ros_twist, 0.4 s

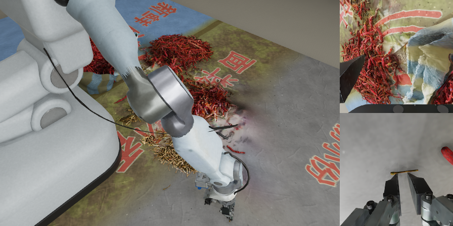R 113 -723 13, 11 -25 -96, 91 41 -1, 14. L 379 218 202, 39 -43 -81, -65 49 -58, 101. Camera -344 -845 990, 51 48 -72, 69 -73 0

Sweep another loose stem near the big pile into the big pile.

right_twist: {linear: {x: -0.007, y: 0.027, z: 0.002}, angular: {x: 0.02, y: 0.00, z: -0.59}}
right_gripper: {position: 0.014}
left_twist: {linear: {x: 0.000, y: 0.000, z: 0.000}, angular: {x: 0.00, y: 0.00, z: 0.00}}
left_gripper: {position: 0.101}
